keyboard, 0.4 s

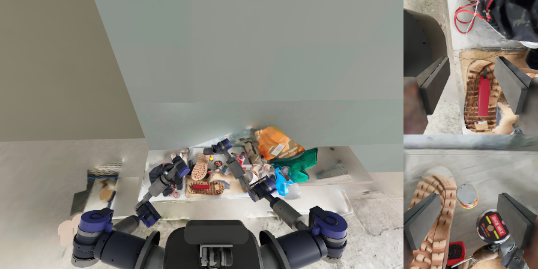R 99 1197 821, -2 87 50, 100 0 4, 58. L -130 1169 537, 0 100 0, 1 0 100, 44. Camera 1339, 1 76 65, 100 -1 0

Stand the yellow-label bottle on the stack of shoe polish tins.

R> a3 f32 w13 x1 L> x2
